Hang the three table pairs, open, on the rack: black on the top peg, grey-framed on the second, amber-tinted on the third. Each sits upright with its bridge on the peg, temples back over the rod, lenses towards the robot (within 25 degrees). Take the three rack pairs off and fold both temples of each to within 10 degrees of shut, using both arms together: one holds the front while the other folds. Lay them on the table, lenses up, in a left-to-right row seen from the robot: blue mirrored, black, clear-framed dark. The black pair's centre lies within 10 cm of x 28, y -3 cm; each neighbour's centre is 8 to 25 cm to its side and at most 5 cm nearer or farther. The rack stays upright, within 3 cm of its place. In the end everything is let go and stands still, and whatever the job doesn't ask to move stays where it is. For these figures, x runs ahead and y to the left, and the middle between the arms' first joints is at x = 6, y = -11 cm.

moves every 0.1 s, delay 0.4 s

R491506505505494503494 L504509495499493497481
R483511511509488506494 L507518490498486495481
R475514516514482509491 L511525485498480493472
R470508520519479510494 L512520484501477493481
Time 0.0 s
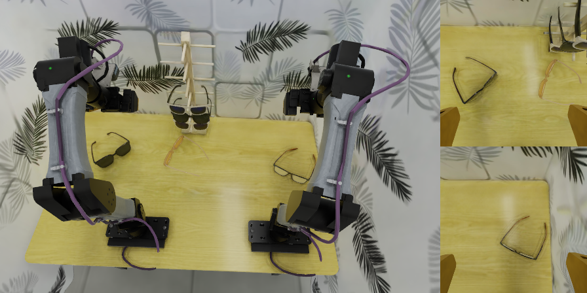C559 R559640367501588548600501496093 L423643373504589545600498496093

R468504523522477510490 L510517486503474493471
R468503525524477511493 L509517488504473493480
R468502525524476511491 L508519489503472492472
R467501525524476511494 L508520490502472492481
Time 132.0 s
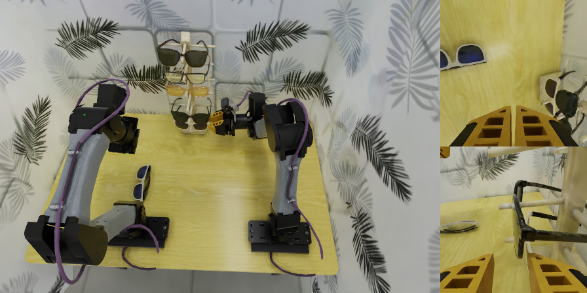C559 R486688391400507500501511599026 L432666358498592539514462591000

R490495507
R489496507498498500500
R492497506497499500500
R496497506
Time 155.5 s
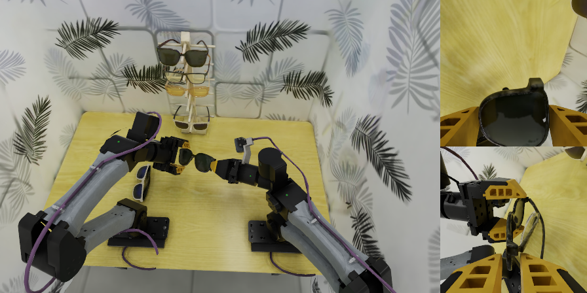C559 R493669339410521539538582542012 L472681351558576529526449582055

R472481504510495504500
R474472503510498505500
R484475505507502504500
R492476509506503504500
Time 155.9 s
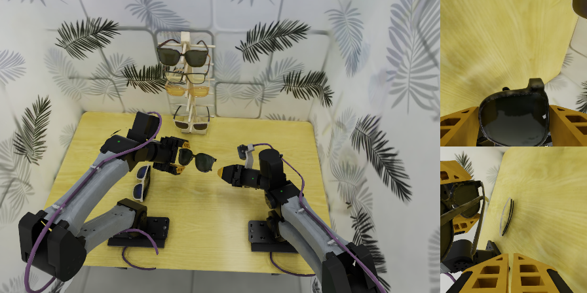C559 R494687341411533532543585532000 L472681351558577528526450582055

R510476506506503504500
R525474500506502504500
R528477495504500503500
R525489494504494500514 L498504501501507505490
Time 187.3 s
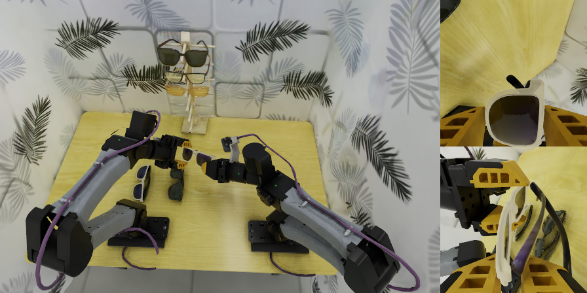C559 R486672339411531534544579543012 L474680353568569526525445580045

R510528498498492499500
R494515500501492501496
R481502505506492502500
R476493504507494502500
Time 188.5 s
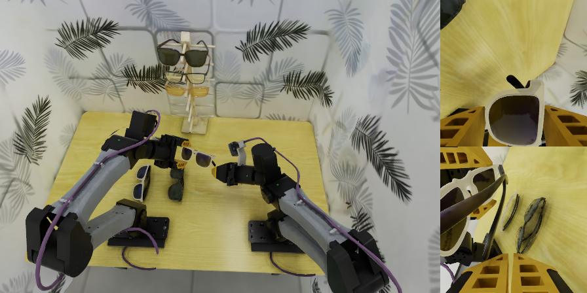C559 R491683340411535528544579542000 L473681354566570527525445580045

R534475496505500498514 L504505498499506504490
R533480492502496494509 L508508497500511507490
R530485490501495492506 L508508497501513508490
R528485492502493490511 L509504498503515509490
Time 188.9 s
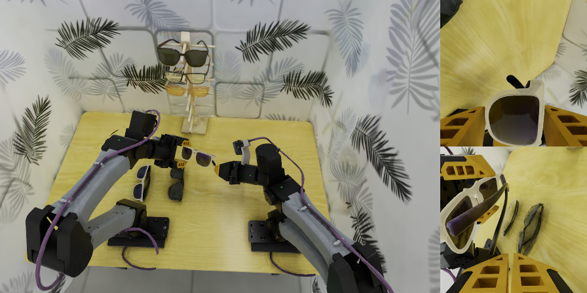C559 R496679342412532536546579541000 L473680354567569528525444579045

R527486494503493488513 L509502498504515509490
R528483498504494487508 L510503498504516510490
R529481499506494486515 L509506497503516511490
R529480499507495485515 L508506497503516511490
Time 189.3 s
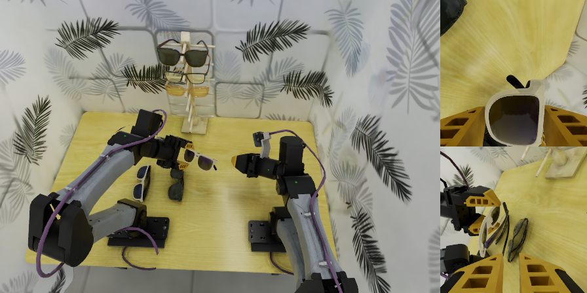C559 R509672345417535544554573543012 L475684353565573521534447578045

R528480500507495486508 L507506497503516511490
R529480501507496485515 L507506497503516511490
R531481503506498484515 L507507496503516511490
R532482505506499484508 L507507496503516511490
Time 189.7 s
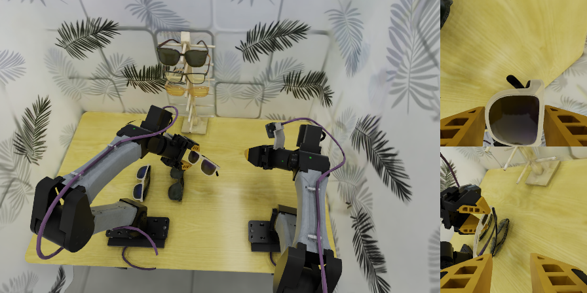C559 R521668350425546547565562545032 L478686353561578513550449570045

R532483505505499484515 L507507496502516511490
R533482506504500483515 L507507496502516512490
R533482507504500484508 L506508496502516512490
R534482507504501484515 L505508496502516512490
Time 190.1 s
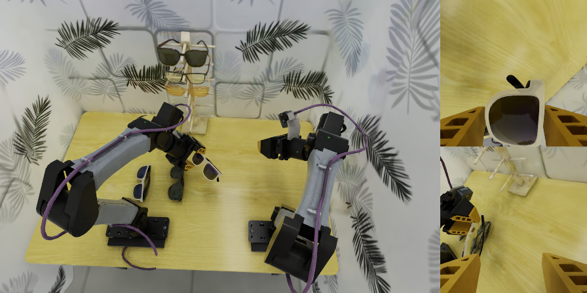C559 R532661355433552552574546549050 L482689353555583506565452559045

R535483508504502484515 L505509496502516512490
R535483508503502485508 L505508496502516512490
R535482509503502485515 L505508495501517512490
R536482510504502485515 L504508495501517513490
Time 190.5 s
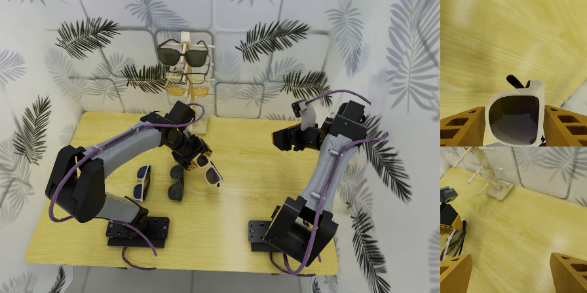C559 R545655360445559559582526551071 L485692352547588500579458545045

R536482510504502485508 L503509495501516513490
R524488505502502489500 L504511494501518514490
R513493501500501494500 L505512494502520516490
R505497499499500497500 L506514494502522517490
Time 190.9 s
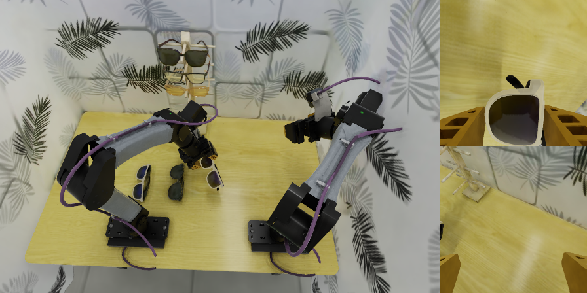C559 R557649366457562565587508549092 L489695353539592496588464531045

R503496499 L505516494502522517490
R503496499 L500520494501517515490
R503496499 L496522495500512512490
R501497499 L493519496500508510490
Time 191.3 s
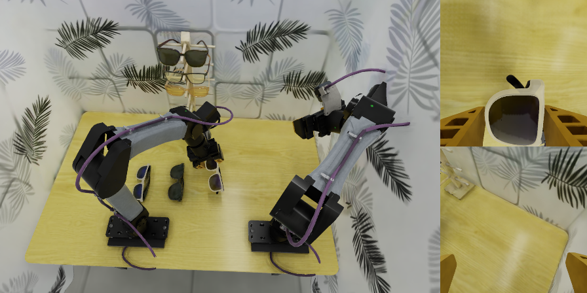C559 R562647367463564567588501548092 L494698352528596492596474512045

R500499498 L494517497500505507490
R499501498 L495517497500504506490
R499501498 L495517496499503505490
R499501498 L494518495499503505490
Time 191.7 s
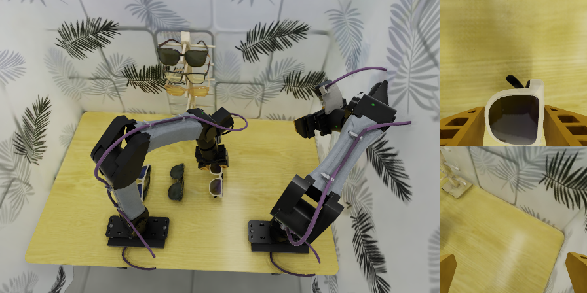C559 R563646368464564568588498548092 L495704351518598490598482499045

L493518495499502505490
L494518495499502505490
L494518495498502505490
L494515495498502505490
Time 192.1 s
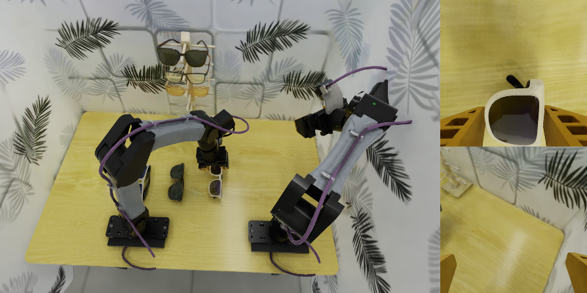C559 R563646367464565567588499548092 L495707352516598491599483497045

L494512494498502505490
L494509494498502504490
L493509494498502504490
L493509493498501505490
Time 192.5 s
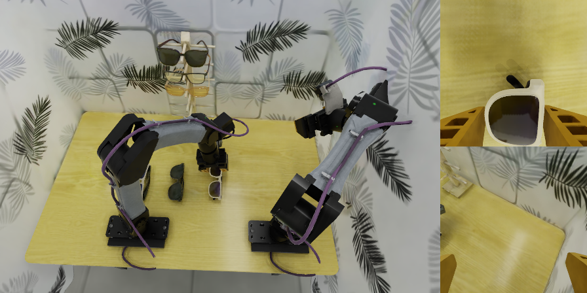C559 R563646367464565567588500548092 L495710352516598491599484497045

L493508493498501505490
L494507494498501504490
L494504496499501503490
L495502497
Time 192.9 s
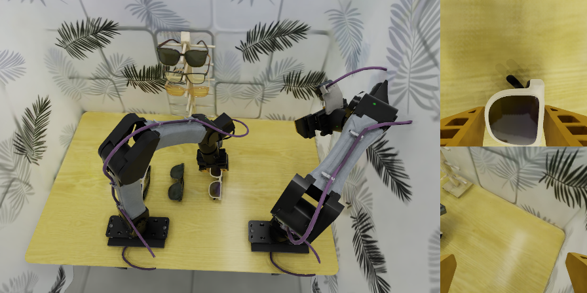C559 R563646367464565567588500548092 L495710352516598491599484496045

L497501498
L498500498
L498500498
L498500498
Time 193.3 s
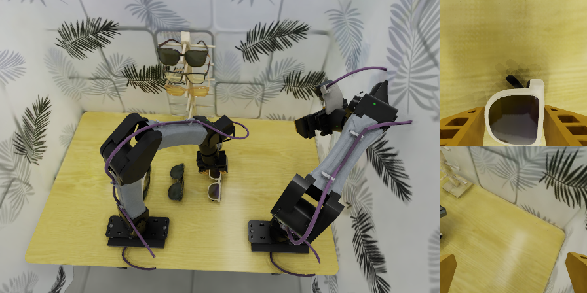C559 R563646367464565567588500548092 L495712351514599490599486495045

L498500498
L498500499
hold
hold
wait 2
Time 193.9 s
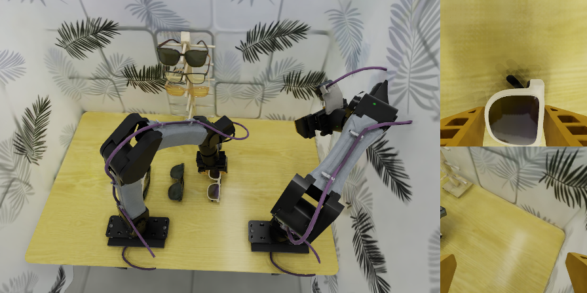C559 R563646367464565567588500548092 L494712351513599490599487495045

hold
L500500500500500500517
L500500500500500500517
L500500500500500500512
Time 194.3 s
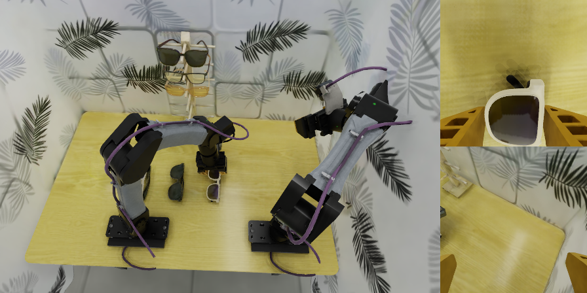C559 R563646367464565567588500548092 L494712350512599489599487495045

hold
hold
hold
hold
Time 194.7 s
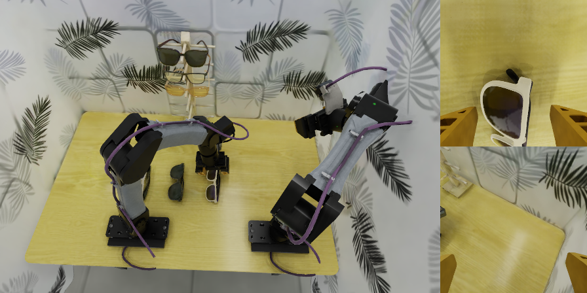C559 R563646367464565567588500548092 L494712350512599489599487495061

hold
L500476500
L500453500
L496434497505500494500
L493423494511500487500
L484421486515499482500
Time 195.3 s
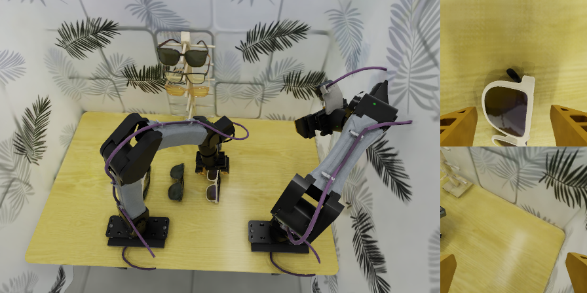C559 R563646367464565567588500548092 L493712350511599489599488495061

L480427483517499481500
L484456486511499488500
L492478493505499494500
L499495499
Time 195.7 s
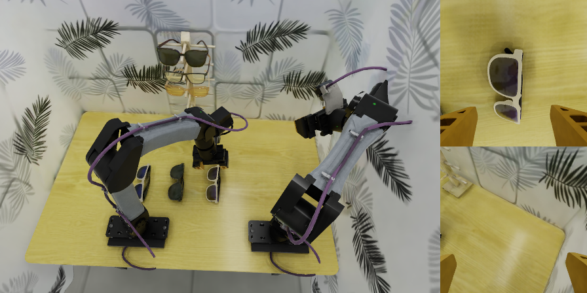C559 R563646367464565567588500548092 L492692349521598497598479493061

hold
L502498501
L502498502
L502498501
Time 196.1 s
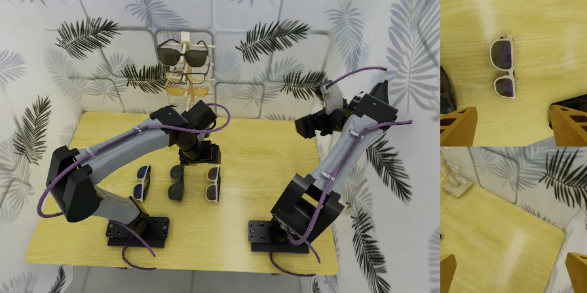C559 R563646367464565567588500548092 L488681345529595505595471491061

L502498501
L501498501
L501498501
L501498501
L502498501
L502498501
L501498501
L502498501
L502498501
L502498501
L501498501
L501498501
